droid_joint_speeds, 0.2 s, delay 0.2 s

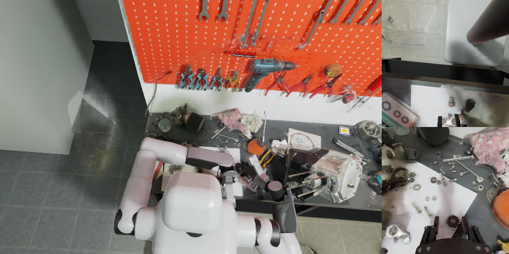R joints -34 34 18 -125 17 35 37, 363 -233 50, 64 47 -60, 59 -81 0, 43. L joints -79 -2 97 -94 9 13 -78, 256 -154 51, 1 -12 -99, -12 99 -12, 23. Camera -95 19 1207, 51 2 -86, 7 -100 1

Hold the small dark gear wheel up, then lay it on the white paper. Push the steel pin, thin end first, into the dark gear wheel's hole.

[0.00, 0.00, 0.00, 0.00, 0.00, 0.00, 0.00, 0.40, -0.12, -0.01, 0.10, -0.03, -0.09, 0.04, 0.10, 0.68]
